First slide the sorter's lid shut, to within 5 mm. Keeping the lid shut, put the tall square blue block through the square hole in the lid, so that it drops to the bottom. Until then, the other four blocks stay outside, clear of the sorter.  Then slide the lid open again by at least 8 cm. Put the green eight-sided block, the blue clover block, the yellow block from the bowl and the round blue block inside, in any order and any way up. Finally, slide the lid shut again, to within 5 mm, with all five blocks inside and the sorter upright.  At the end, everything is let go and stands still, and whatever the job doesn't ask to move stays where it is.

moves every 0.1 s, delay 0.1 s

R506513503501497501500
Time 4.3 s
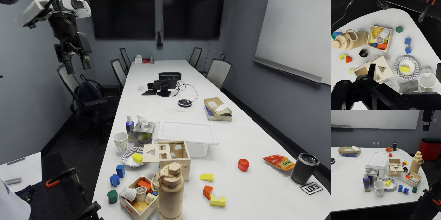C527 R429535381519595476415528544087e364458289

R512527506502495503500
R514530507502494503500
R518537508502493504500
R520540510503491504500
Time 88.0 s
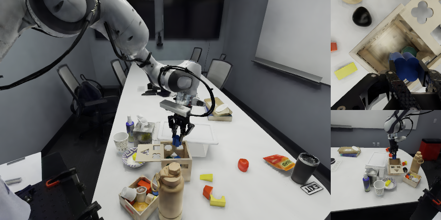C527 R513617402483597482425499567036e440490355

hold
hold
hold
hold
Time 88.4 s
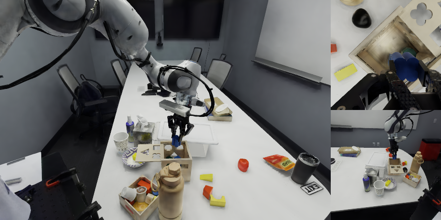C527 R512617401483597482426499567036e440490355

hold
R500513498500501499490
R498525495500502499490
R497537493
R498546493500502499490
R498552494
R499552496
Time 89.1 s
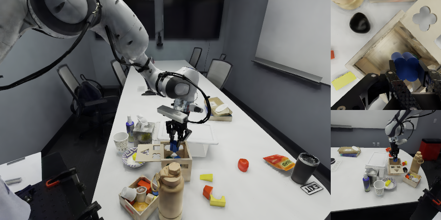C527 R509626398482597481427500568036e441492355

R501541499
R502535500
R503530501
R504526502
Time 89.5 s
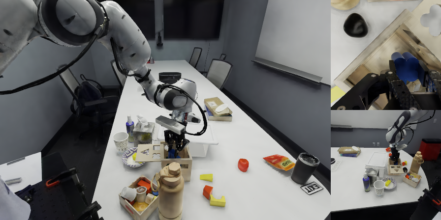C527 R508636396482596481427500568036e443497357

R504525501
R504523501
R504522502
R504520502
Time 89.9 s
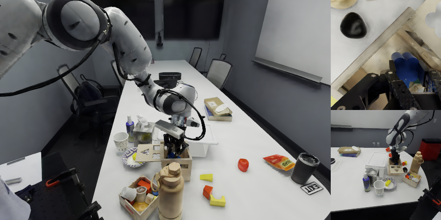C527 R507641396482596481427500568036e444499357

R504519502
R504519502
R505519502
R505516502502501499514
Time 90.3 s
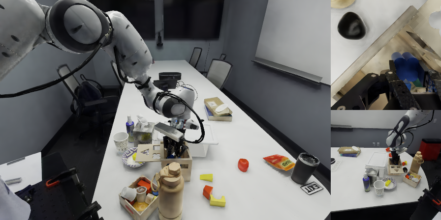C527 R506643395482596481427500568036e444500358

R505514503502501499510
R506511503502501499510
R506510504
R506510504
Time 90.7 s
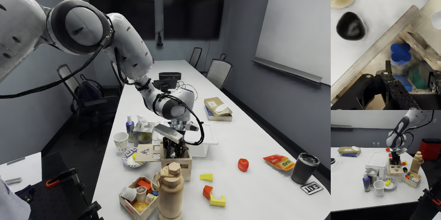C527 R506644395482596481427500568046e445501358

R506510504
R505509504
R504507504
R503504504
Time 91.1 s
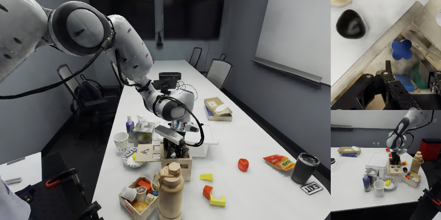C527 R507646395483597482427500569046e445502358

R502501504
R501500502
hold
hold
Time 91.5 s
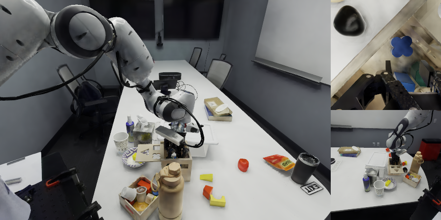C527 R508647396483597483428500569046e446503358

hold
hold
hold
hold
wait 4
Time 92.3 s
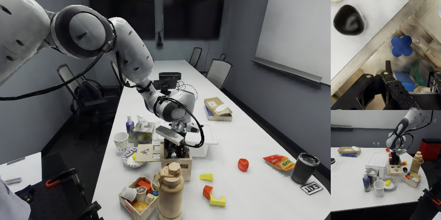C527 R508647396483597483427499569046e446503358

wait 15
R500491500
R500483501
R503468504
R506456507
R509440510501502498500
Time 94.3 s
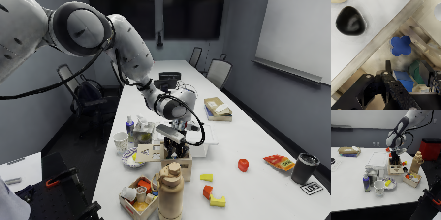C527 R508643397482597483428499569046e445501357

R512430513502504496500
R516426506503507494500
R519426497504509493500
R519449480504510494500
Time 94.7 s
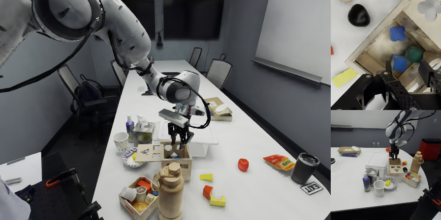C527 R514624400485598486429499571046e442492354

R518471466503509495500
R518490458503508496500
R514500466502506497500
R517503469503505496500
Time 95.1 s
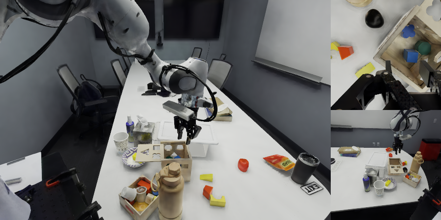C527 R521614389488599490436500577046e440484348

R519503469504504495500
R523502466504504494500
R519500472504503494500
R519500470504503494505
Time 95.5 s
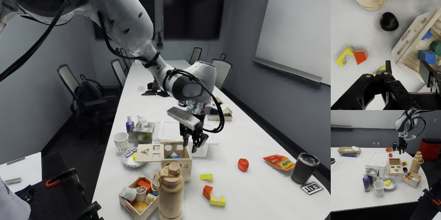C527 R525615380490599492439500580046e442483344

R519500469504503494505
R521500465504504494500
R517500472503503495500
R517501469503503495500
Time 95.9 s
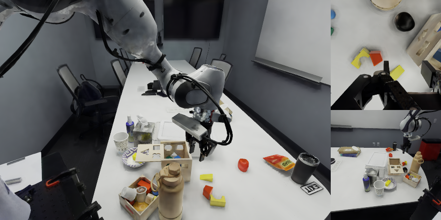C527 R531615370492600495443500582051e443482340

R517502468503503495500
R519503463504504494500
R516502470503503494500
R514502468503502495500
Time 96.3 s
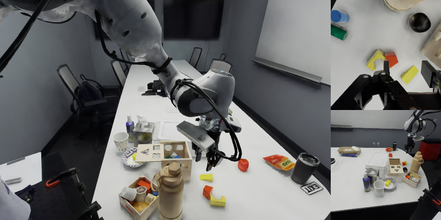C527 R535617359495600497446499584051e445482336

R513503467502502495500
R513504462502502495500
R511503469502501496500
R509505467502501496500
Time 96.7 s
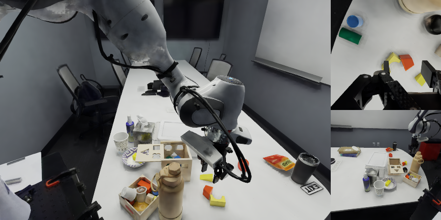C527 R539618347496600499448499586051e447482332

R507507465501500496500
R506510461501500496500
R505508469501499497500
R505511468501499497500
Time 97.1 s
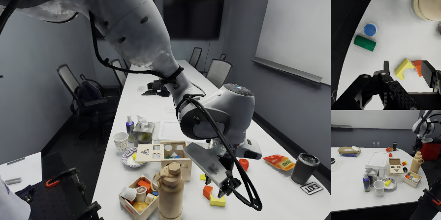C527 R539620336497600500449499586051e449482327

R505512468500499497500
R505515468500499497500
R505516470500499496500
R505519477500499496500
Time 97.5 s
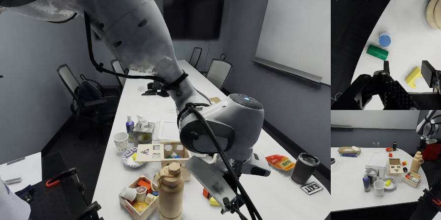C527 R539622325497600500449498586051e450482324

R505520485500500496500
R505520492500500497500
R506519496500499497500
R507517498501499497500
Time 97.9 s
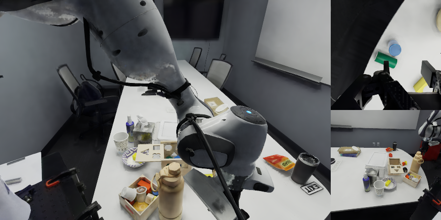C527 R538626319497600500449499586051e451484321

R508515498501499496500
R508514498501499496500
R508514498501499496500
R507513499501500497500
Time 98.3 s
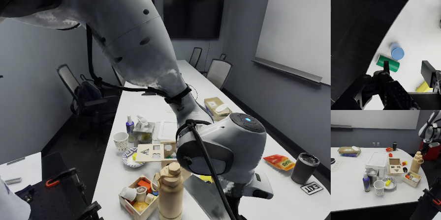C527 R537629317497600500449499586051e453485321

R507511500501500497500
R508509502500500497500
R509507503500499496500
R509506504500499496500
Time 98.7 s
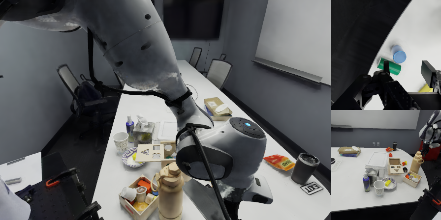C527 R537631316496600500449498586051e453486321

R509505504500499496500
R509505504500499497500
R507505503
R505504502
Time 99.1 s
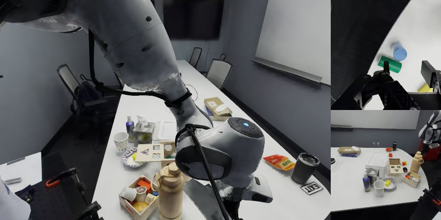C527 R538632317499600500448499586051e454487321

R504502500
R504501499
R503499499
R502499499
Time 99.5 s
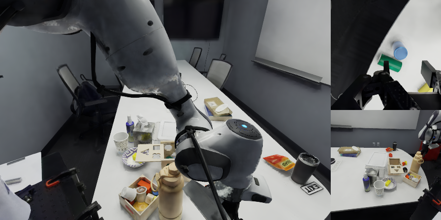C527 R539633317500600500448500586051e454487321

hold
hold
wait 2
R498515502
R497529503
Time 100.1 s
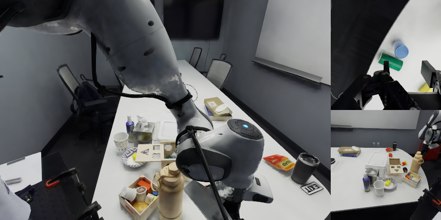C527 R539633317500600500448500586051e455489321

R498531503
R500535502
R503532501
R504528500
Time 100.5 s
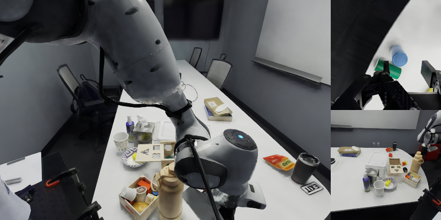C527 R537641318498600500448499585051e457493321

R505524500
R505518500
R505514500
R505511500
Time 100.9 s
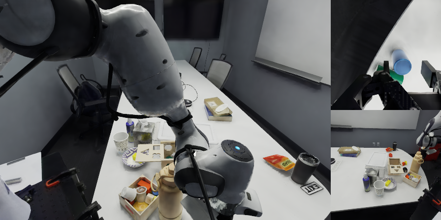C527 R538649318498600499448499585051e460498321

R504510500
R504510501
R503511501
R503511501
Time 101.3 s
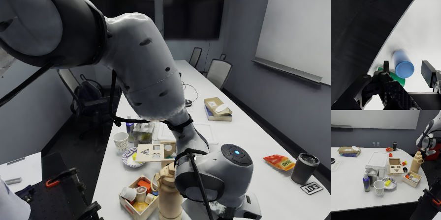C527 R538652318498600499447499585051e462500321

R503508500
R503505500
R503502500
R503500500
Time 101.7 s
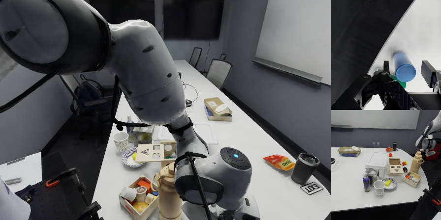C527 R538654318498600499447500585051e462502321

R502500501
hold
hold
hold
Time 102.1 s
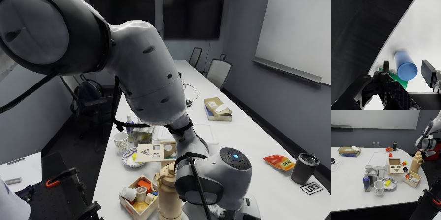C527 R539654318499600500448500585051e462502321

hold
hold
hold
R500500500500500500460
